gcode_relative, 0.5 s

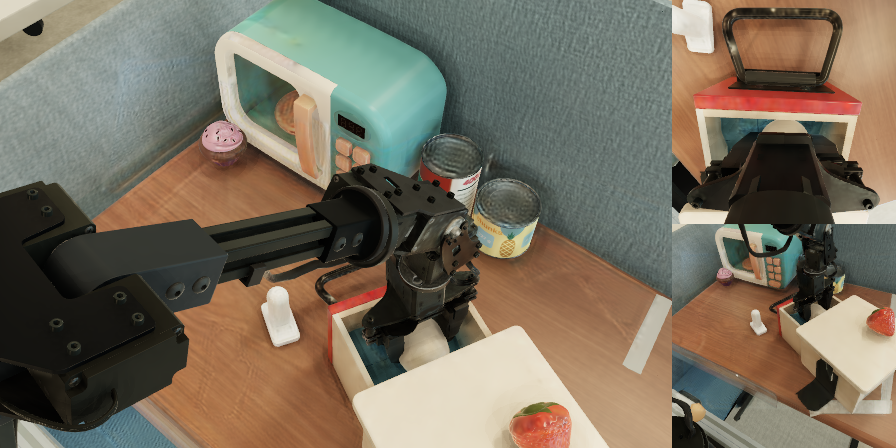R 334 -39 71, 1 -1 -100, 92 -39 1, 39. Camera 60 -192 600, 47 41 -78, 66 -75 0

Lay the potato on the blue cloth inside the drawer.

G91 G1 X-0.1 Y0.0 Z0.9 A-0.1 B0.0 C-0.2 S0.0
